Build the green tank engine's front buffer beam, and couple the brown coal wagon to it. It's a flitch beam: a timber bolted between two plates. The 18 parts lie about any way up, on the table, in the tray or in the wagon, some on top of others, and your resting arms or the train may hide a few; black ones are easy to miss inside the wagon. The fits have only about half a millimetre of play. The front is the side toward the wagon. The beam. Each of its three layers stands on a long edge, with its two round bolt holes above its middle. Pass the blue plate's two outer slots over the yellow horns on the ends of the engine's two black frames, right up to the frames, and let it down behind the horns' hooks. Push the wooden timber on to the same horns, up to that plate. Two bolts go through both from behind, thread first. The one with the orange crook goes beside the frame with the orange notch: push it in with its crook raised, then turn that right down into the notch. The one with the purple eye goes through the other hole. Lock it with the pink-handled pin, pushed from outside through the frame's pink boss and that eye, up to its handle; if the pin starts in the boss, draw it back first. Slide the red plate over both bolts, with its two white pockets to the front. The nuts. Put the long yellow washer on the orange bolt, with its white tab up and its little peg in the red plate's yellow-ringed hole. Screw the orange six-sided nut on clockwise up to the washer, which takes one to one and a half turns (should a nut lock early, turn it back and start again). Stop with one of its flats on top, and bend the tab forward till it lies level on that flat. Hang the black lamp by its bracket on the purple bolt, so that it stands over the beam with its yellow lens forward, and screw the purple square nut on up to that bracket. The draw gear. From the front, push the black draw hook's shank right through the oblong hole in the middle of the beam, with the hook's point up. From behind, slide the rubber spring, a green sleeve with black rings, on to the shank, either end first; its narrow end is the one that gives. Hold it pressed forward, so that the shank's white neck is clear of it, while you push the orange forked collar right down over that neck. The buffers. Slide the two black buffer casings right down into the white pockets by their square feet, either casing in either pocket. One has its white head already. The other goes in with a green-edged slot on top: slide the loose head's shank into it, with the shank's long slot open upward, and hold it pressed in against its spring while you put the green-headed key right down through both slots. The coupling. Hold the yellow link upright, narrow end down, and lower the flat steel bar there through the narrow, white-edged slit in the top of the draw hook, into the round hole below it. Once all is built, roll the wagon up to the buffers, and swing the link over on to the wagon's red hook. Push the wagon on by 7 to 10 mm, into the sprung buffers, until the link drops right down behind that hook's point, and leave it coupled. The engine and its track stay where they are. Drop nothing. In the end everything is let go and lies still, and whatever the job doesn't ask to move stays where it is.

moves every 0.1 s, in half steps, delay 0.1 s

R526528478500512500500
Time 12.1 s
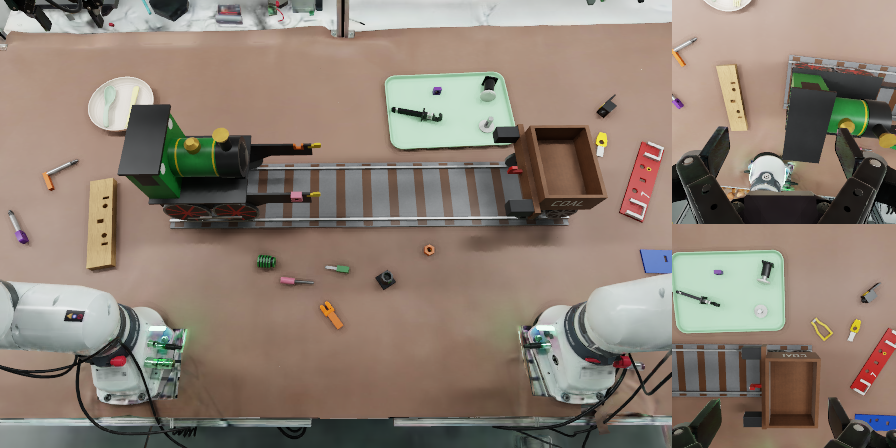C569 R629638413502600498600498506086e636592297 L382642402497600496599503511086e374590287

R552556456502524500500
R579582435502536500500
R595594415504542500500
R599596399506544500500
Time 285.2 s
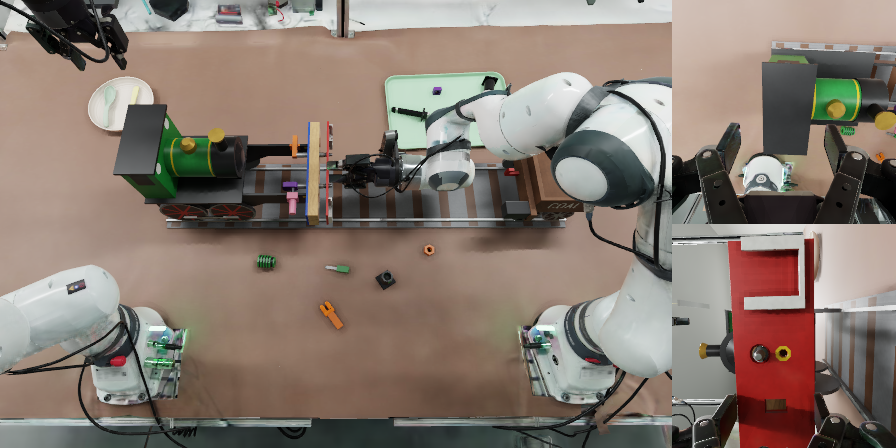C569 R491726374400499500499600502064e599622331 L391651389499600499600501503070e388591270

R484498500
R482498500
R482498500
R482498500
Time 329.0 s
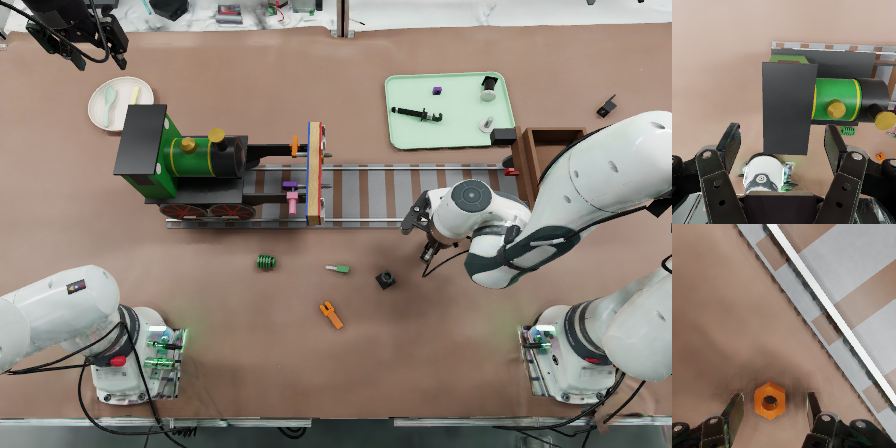C569 R562760334500600502556499583054e612598304 L391651389499600499600502503070e388591270

R494504494
R494504494
R494504492
R494504492
R494504494
R494504494
R496504496
R496504496
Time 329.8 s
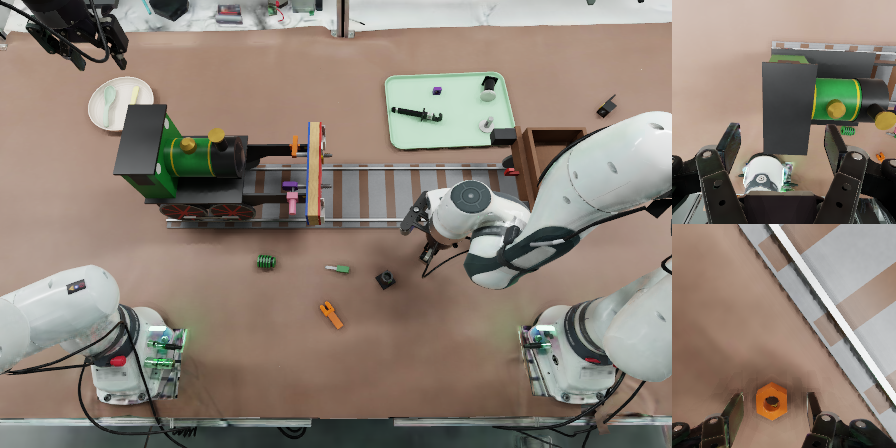C569 R562760334500600502556499583054e612598304 L391651389499600499600502503070e388591270

R496504496
R496504496
R496504496
R496504496
R496502496
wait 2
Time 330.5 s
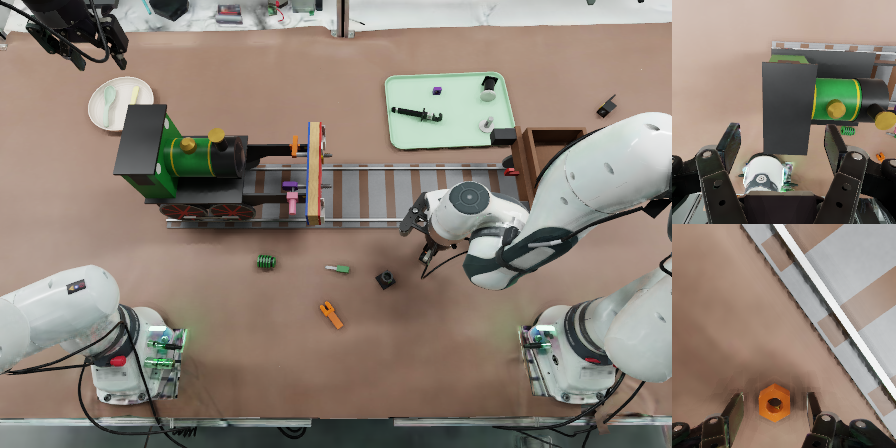C569 R561761333500600502556499583054e611598304 L391651389499600499600502503070e388591270

hold
hold
hold
R502498500500500500460
R502498500500500500460
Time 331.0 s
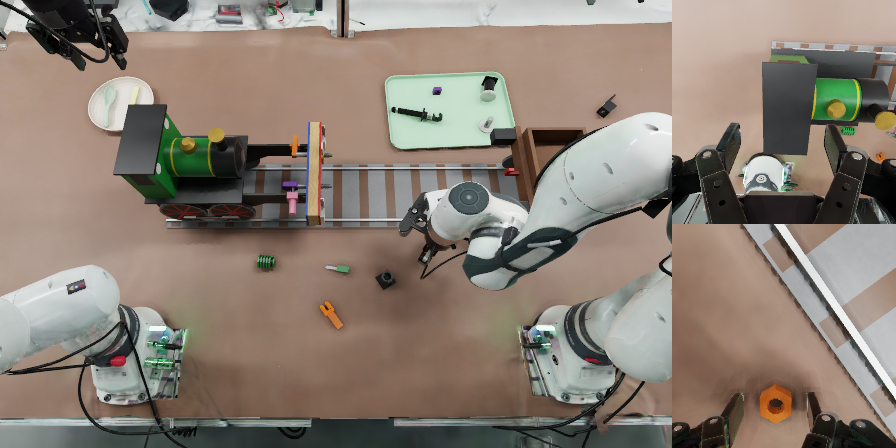C569 R561761333500600502556499583054e611598304 L391651389499600499600502503070e388591270

R502498500500500500460
R502498500500500500460
R502498500500500500474
R502498500500500500475
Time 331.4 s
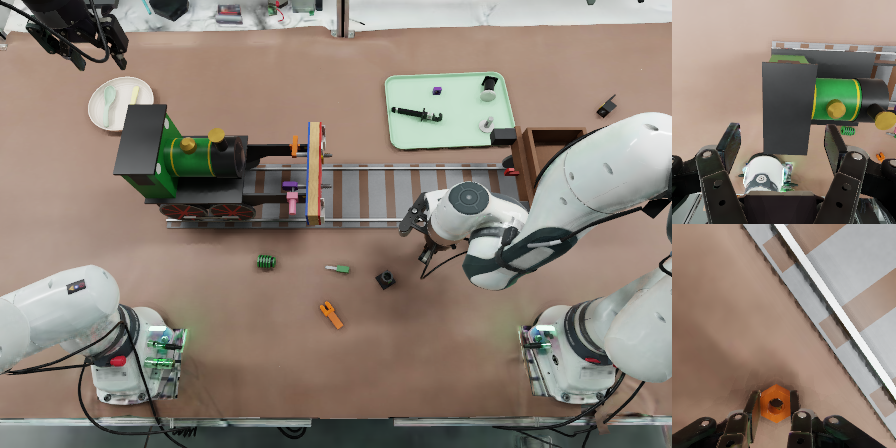C569 R561761333500600502556499583025e611598304 L391651389499600499600502503070e388591270

R502498500500500500475
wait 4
R502484500
R502468500
R502454500
R506440500
R510432502
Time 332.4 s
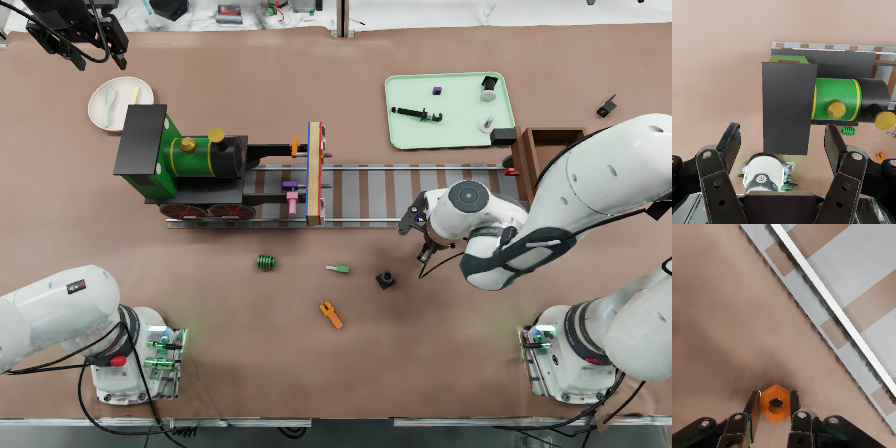C569 R560759333499600501557500582025e612597302 L391651389499600499600502503070e388591270

R514430502
R518432498
R522434496
R522452494
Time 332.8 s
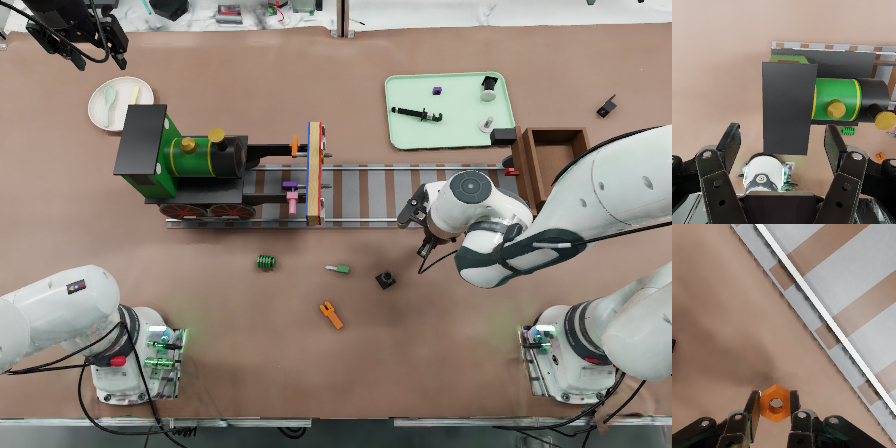C569 R559751334499600501557500582025e617594296 L391651389499600499600502503070e388591270

R522466494
R520480494
R518490492
R516492494
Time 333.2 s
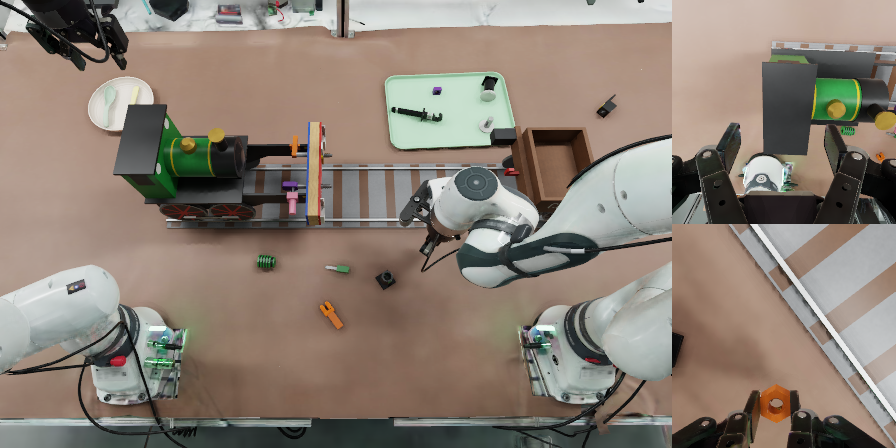C569 R559747334499600502557499582025e621592291 L391651389499600499600502503070e388591270

R514492494
R514490496
R514490496
R514490496
R514490496
R514490496
R512490496
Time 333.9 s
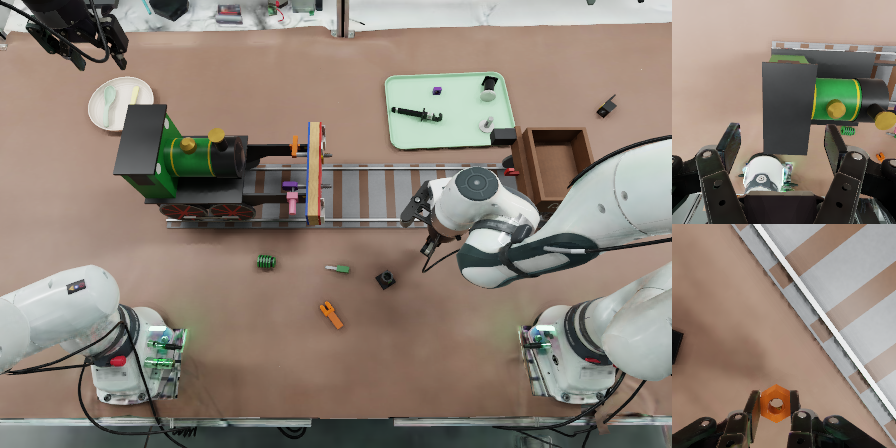C569 R560747333499600501557499582025e621592291 L391651389499600499600502503070e388591270

R510492498
R506494498
R504496500
hold
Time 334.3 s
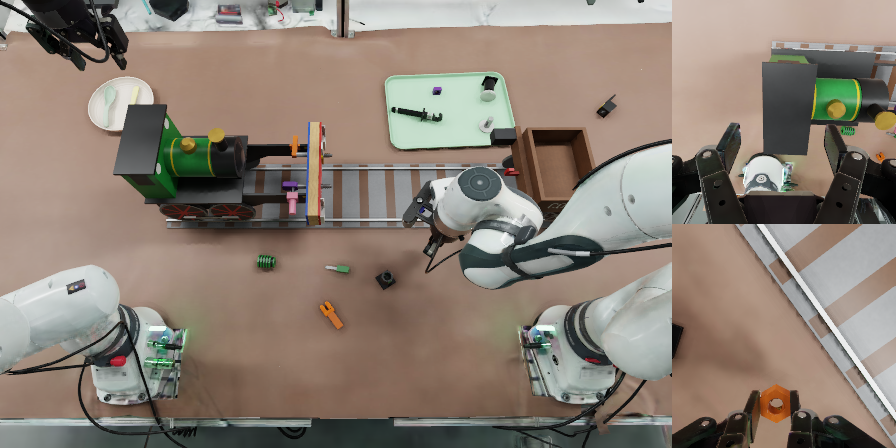C569 R561746333500600502556499583025e622592289 L391651389499600499600502503070e388591270

hold
hold
R472476522502498510490
R446452544502496522490
R419432565502494532490
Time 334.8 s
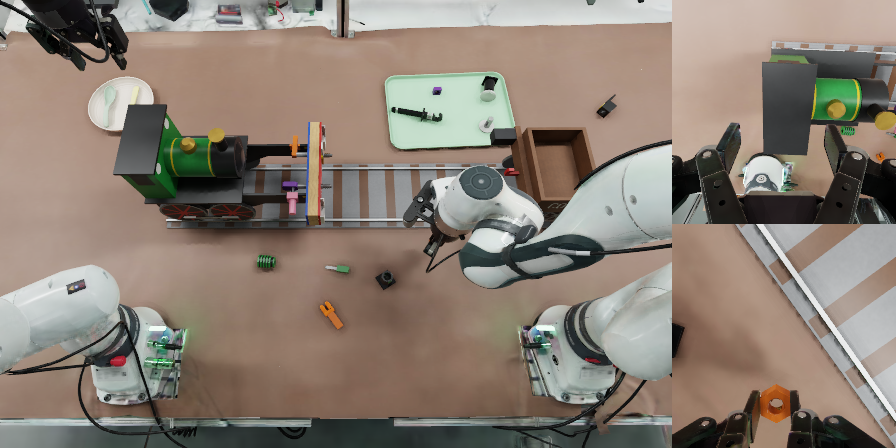C569 R560745334498600501556500583025e623592289 L391651389499600499600502503070e388591270

R403422581504492538490
R397424587506492540490
R393430589506492542490
R391440587504490542490
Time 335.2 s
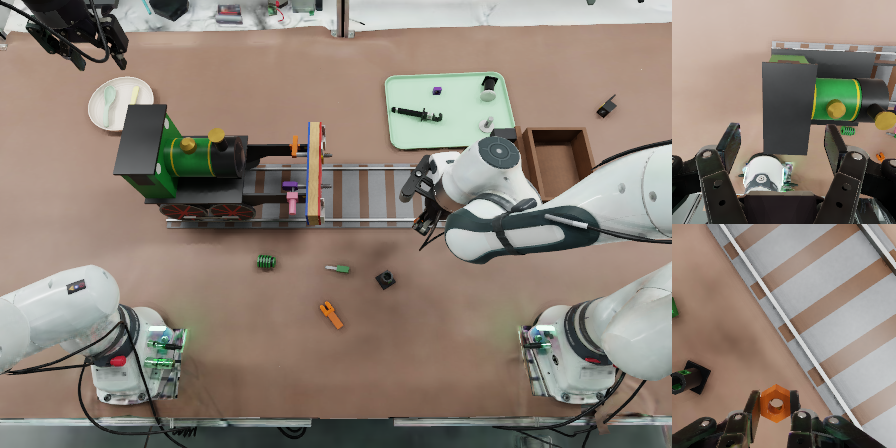C569 R549733344478598502551510585025e625591286 L391651389499600499600502503070e388591270

R389446589504490544490
R389456593506490544490
R389470597504492544490
R391484599504492544490
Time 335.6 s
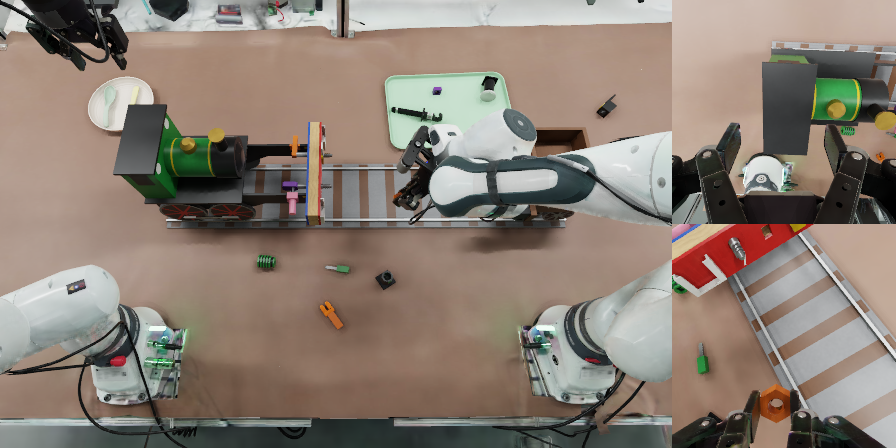C569 R535721355454589503543519588025e625591288 L391651389499600499600502503070e388591270

R393496601504492546490
R401506603504492546490
R409514605504492546490
R421522603504494546490
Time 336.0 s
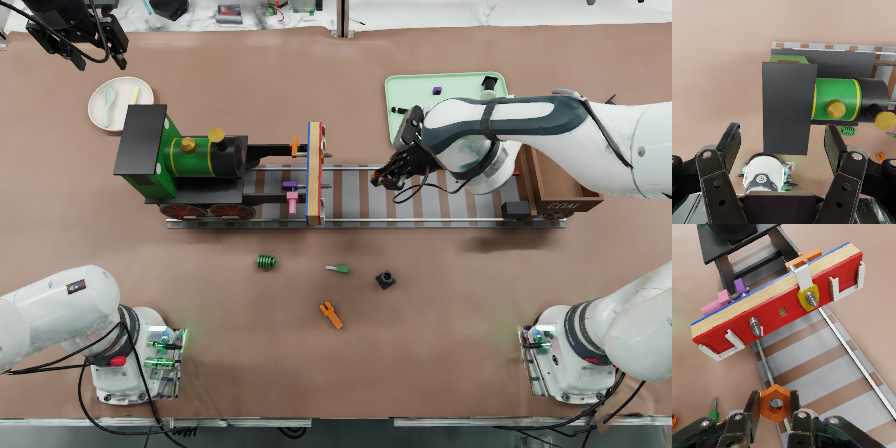C569 R520714365432573502531526591025e620593295 L391651389499600499600502503070e388591270

R429528597506496546490
R441538589506496544490
R449546580506496544490
R459554572506496544490
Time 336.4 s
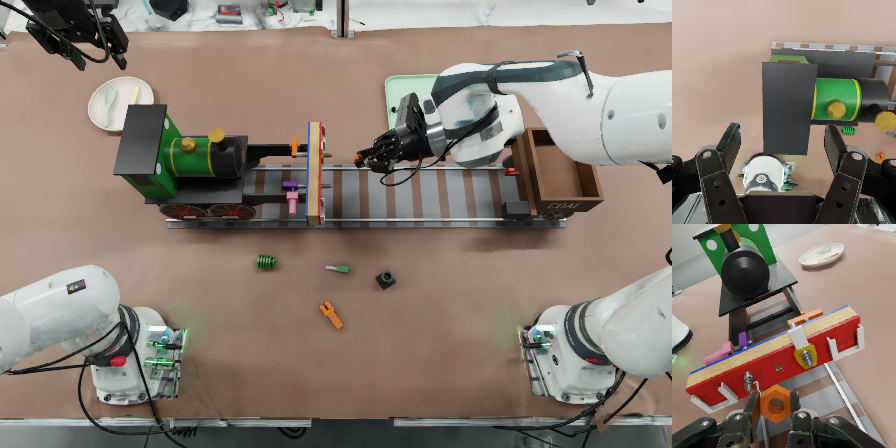C569 R510711375414551502520529594025e616597305 L391651389499600499600502503070e388591270

R469560564506498544490
R482568554506498544490
R490574546506498544490
R498578534504498542490
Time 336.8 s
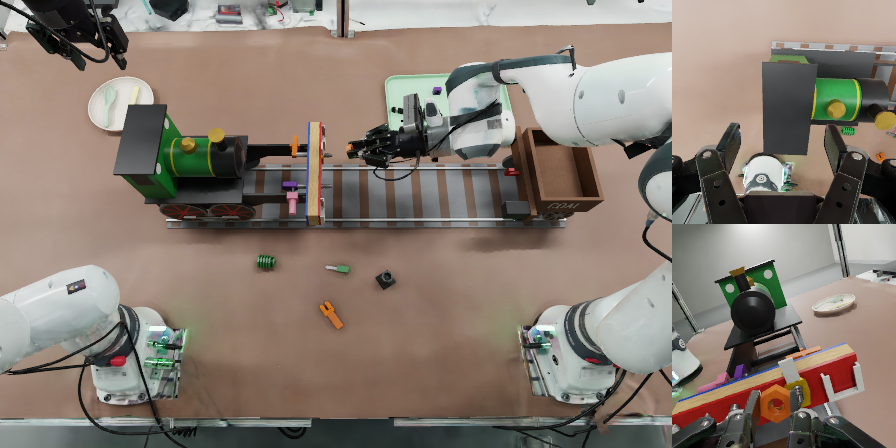C569 R506712382403526502509528596025e613604317 L391651389499600499600502503070e388591270

R504582528504498542490
R494580520502498532490
R484578514500500526490
R466570510496500512490
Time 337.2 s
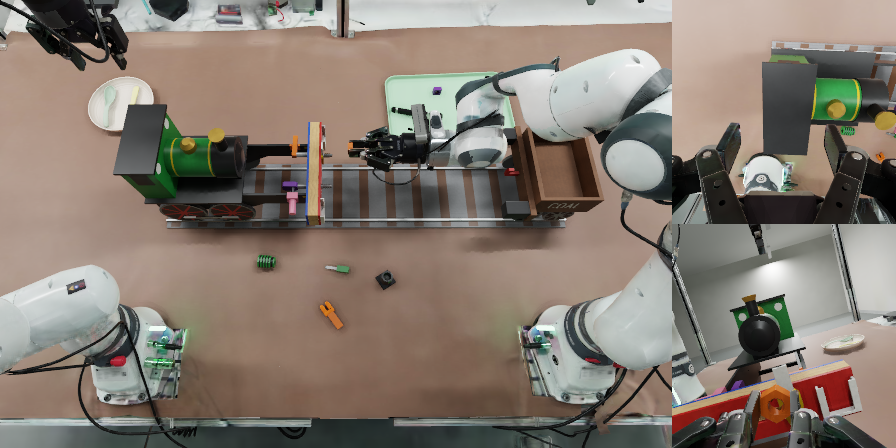C569 R506715384400502502502524597025e611612329 L391651389499600499600502503070e388591270

R450562504494498502490
R458556502494496496490
R470552500494496494490
R484558500494498492490
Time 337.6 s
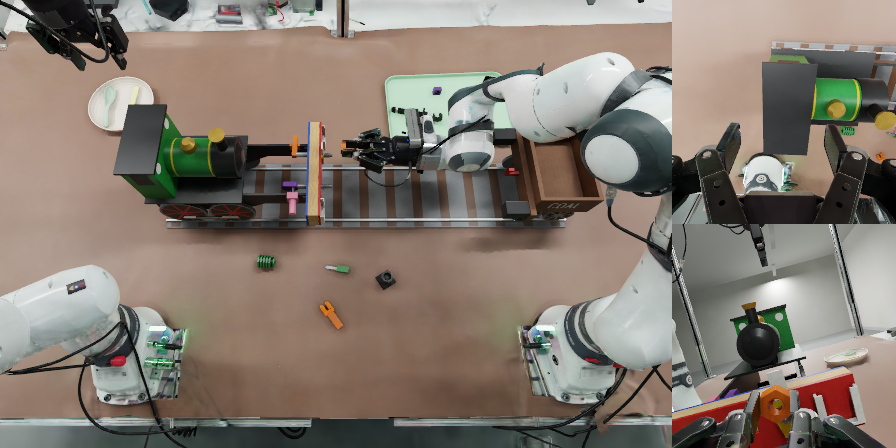C569 R501715385400494502500523597025e609617333 L391651389499600499600502503070e388591270

R494564500492498490490
R496568498492500490490
R496568498492498490490
R496568496492498490490
R496568496492498490490
R496568496492498490490
R496568496492498490490
R496568496492498490490
R496568496492498490490
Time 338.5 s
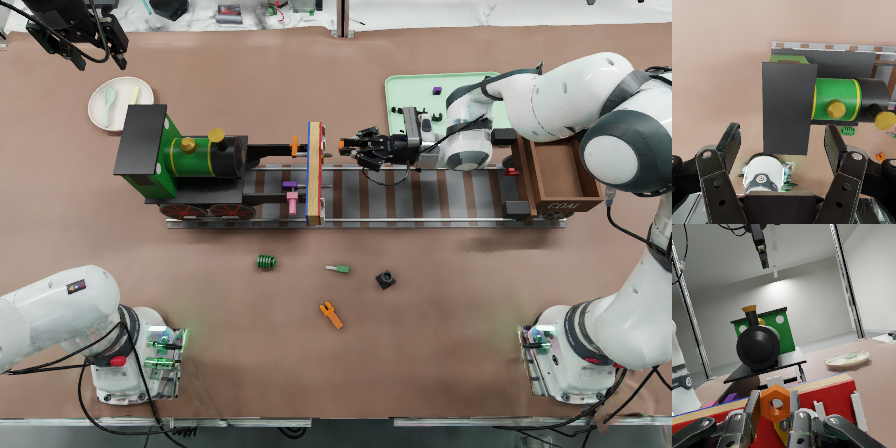C569 R500715386400494502500522598025e609617333 L391651389499600499600502503070e388591270

R494562496492498490490
R494548498494498492490
R496528500496498496490
R500512502
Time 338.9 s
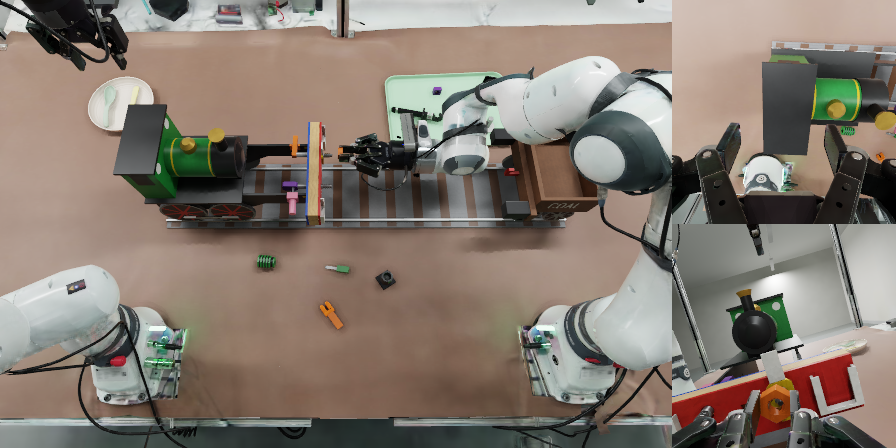C569 R500721385400497502501524597025e607620335 L391651389499600499600501503070e388591270

R502506502
R504504500
R504504498
R504504498
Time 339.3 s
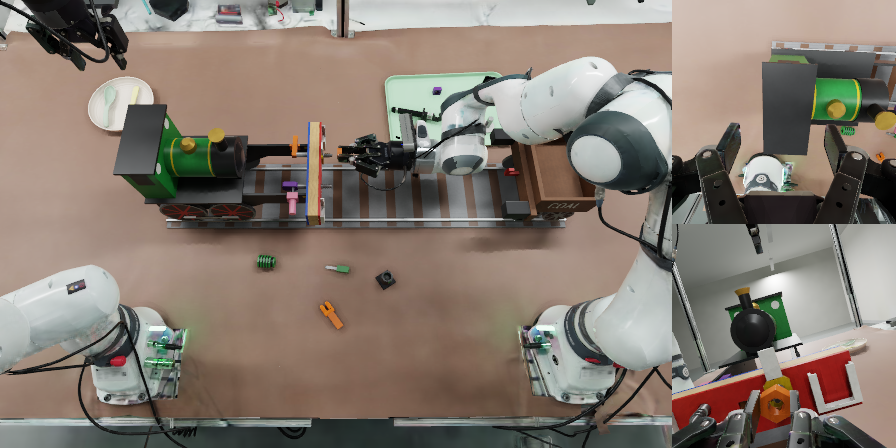C569 R499723385400497502501525597025e607621336 L391651389499600499600501503070e388591270

R504504498
R498506500498500496490
R492508500498500494490
R486508500496500494490
R486504500
R490502502
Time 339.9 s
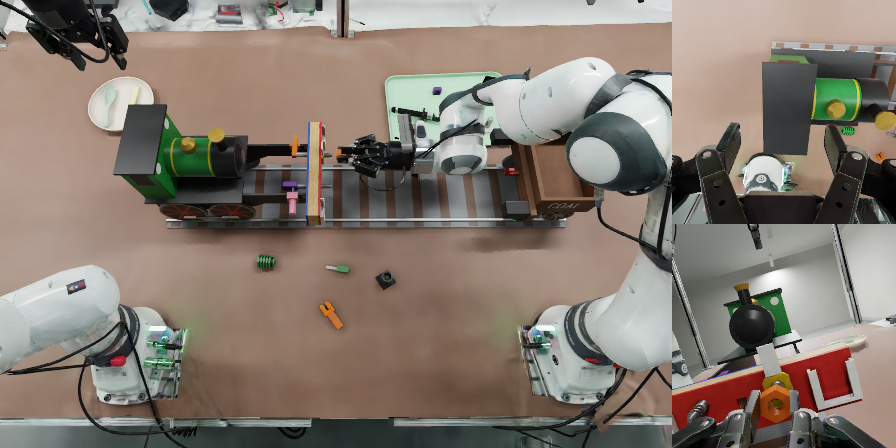C569 R499724385400499501501524597025e606621335 L391651389499600499600501503070e388591270

R496500504
R500500504
R500500504
R500500504
R500500504
R500500504
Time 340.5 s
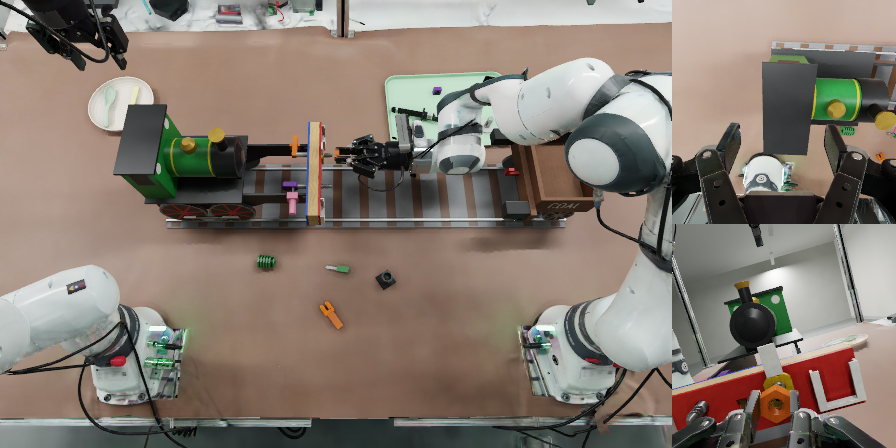C569 R498724385400500501501524597025e605621335 L391651389499600499600501503070e388591270

hold
hold
hold
hold
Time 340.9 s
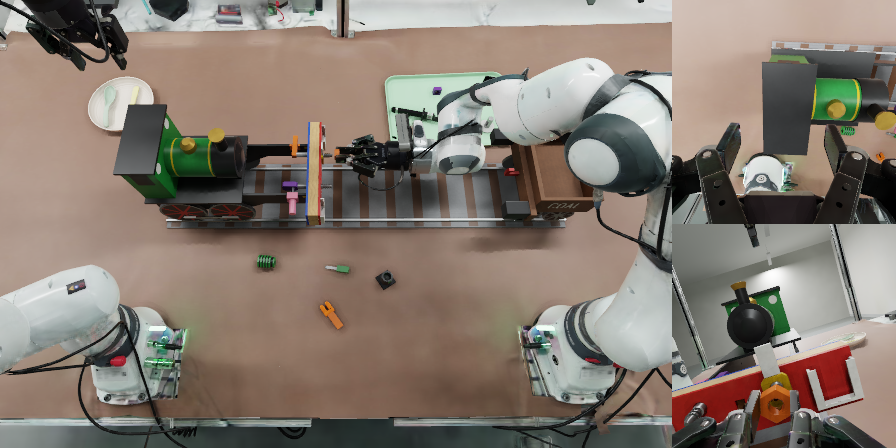C569 R498724385400500502502526597025e605621335 L391651389499600499600501503070e388591270

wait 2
R496500500
R490500500
R484500500
R480500500502500502490
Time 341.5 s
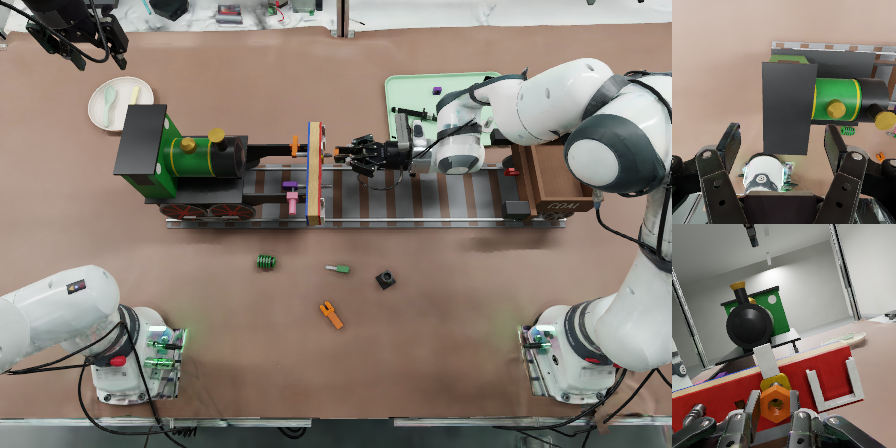C569 R497724385400500502502526596025e605621335 L391651389499600499600501503070e388591270

R478500500
R484504500
R490504502
R492504504
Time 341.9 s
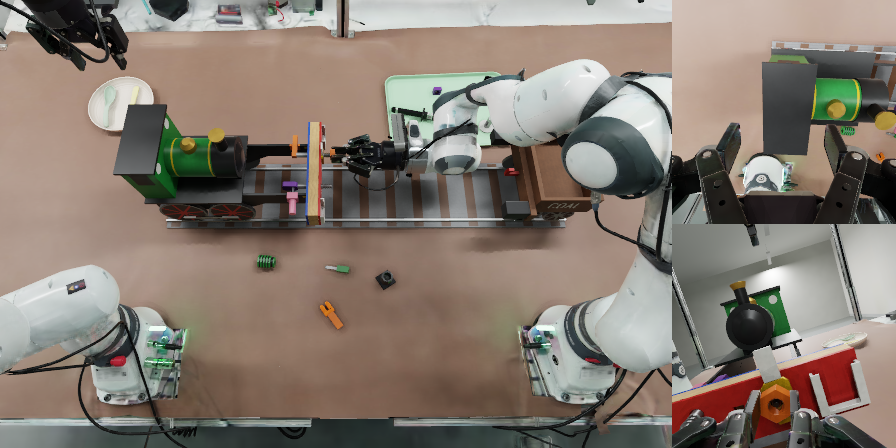C569 R495723385400500502502526597025e604621334 L391651389499600499600501503070e388591270

R494504504
R494504504
R496502502
R496502502
R496502502
R496502502
R496502502
R496502502
R496502502
R496500502
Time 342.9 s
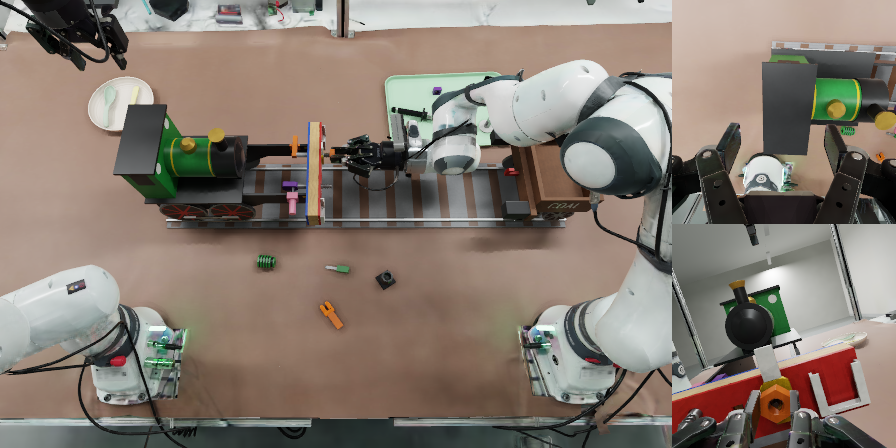C569 R495724385400500502502526597025e604622335 L391651389499600499600501503070e388591270

R496498502
R496498502
hold
hold
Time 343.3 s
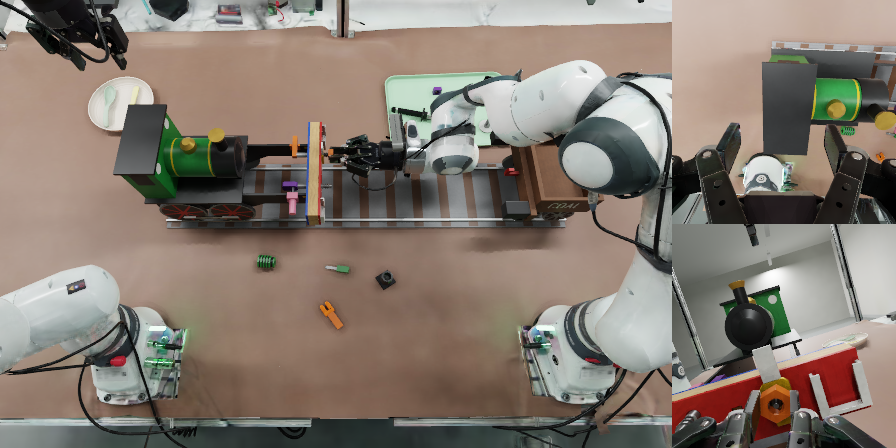C569 R494724385400500502501526597025e604623335 L391651389499600499600501503070e388591270

R504498500
R506498500
R506498500
R502498500464500500490
R500498500428500499490
R498498500396500499490
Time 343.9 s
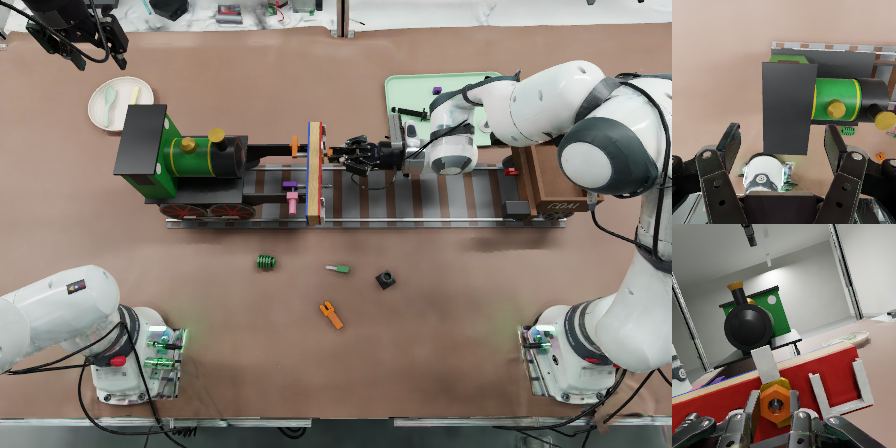C569 R493724385400499502501533594025e604623335 L391651389499600499600501503070e388591270

R496498500382500499490
R496498500378498499490
R498498500376498497490
R496498500376496497490
